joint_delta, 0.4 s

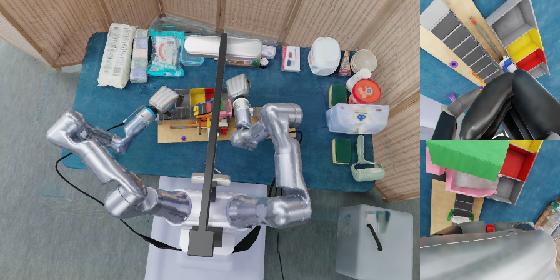R joints 104 -81 -4 -105 14 74 -57, 480 -76 178, 14 -4 -99, 91 41 11, 13, tips -10 102 112, -23 123 133, -28 81 85, -45 82 78, -63 85 73. L joints -49 -61 4 -110 66 63 19, 399 165 167, 3 -45 -89, 87 -43 25, 24, tips -5 93 119, 14 119 146, 16 84 79, 34 89 74, 51 87 66. Camera -70 -10 1304, 29 3 -96, 9 -100 0

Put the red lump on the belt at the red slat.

R597504532440585577439487t500500500 L509501523528581515520506i500500500m500500500l500500500
